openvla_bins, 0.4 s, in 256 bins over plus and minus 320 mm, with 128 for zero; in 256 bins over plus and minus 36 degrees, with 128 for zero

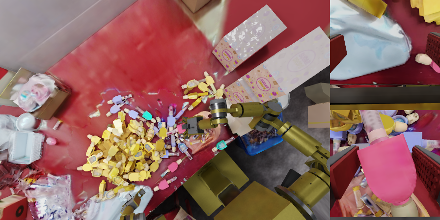R 93 110 1090, -40 18 90, -4 -98 18, 57. L -180 522 1130, 0 11 99, 76 -65 7, 83. Camera 1304, 0 -10 -100

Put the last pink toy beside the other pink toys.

136 214 149 129 121 37 115 128 128 128 128 128 128 255
